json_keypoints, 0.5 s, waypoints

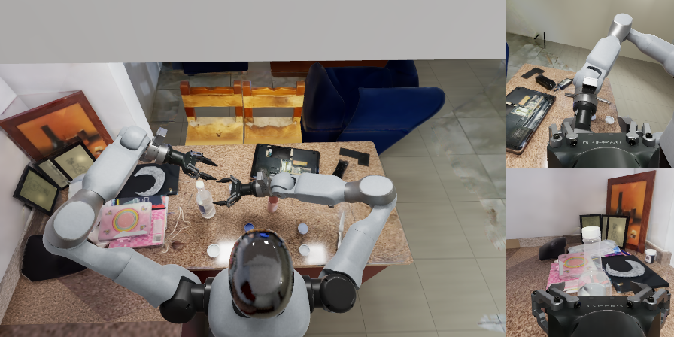R 436 166 201, 8 96 -28, 99 -10 -4, 101. L 423 143 381, -11 -88 -47, -98 1 22, 68. Camera -150 23 1272, 55 -2 -84, -3 -100 0
{"right": {"points": [426.2, 51.0, 234.8, 376.1, 171.6, 203.3, 496.3, 159.6, 198.1]}, "left": {"points": [436.3, 248.6, 436.7, 380.1, 143.6, 390.3, 465.8, 143.1, 370.9]}}

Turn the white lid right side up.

{"right": {"points": [425.6, 50.3, 235.0, 375.2, 170.9, 203.5, 495.7, 159.0, 198.4]}, "left": {"points": [435.3, 298.7, 438.9, 400.7, 178.4, 465.5, 479.0, 179.4, 423.7]}}
